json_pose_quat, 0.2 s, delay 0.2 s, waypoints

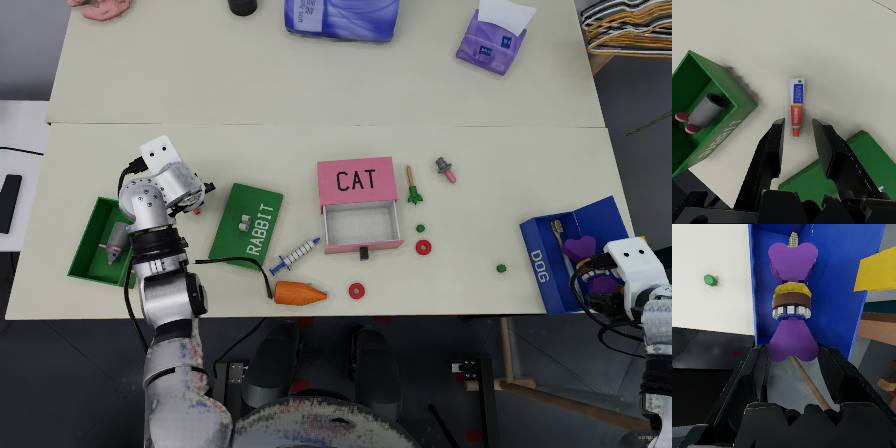R 280 -403 114, 22 -16 -96, 37 -90 23, 51. L 329 330 51, 22 36 -90, 72 -69 -10, 30. Camera 146 34 691, 27 2 -96, 19 -98 3
{"right": {"position": [0.280, -0.403, 0.114], "rotation": [0.099, 0.970, 0.201, 0.094], "gripper": 0.051}, "left": {"position": [0.329, 0.330, 0.051], "rotation": [0.128, -0.902, -0.373, -0.178], "gripper": 0.030}}

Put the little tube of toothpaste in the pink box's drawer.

{"right": {"position": [0.280, -0.402, 0.114], "rotation": [0.092, 0.971, 0.202, 0.093], "gripper": 0.010}, "left": {"position": [0.327, 0.332, 0.051], "rotation": [0.130, -0.901, -0.373, -0.179], "gripper": 0.029}}
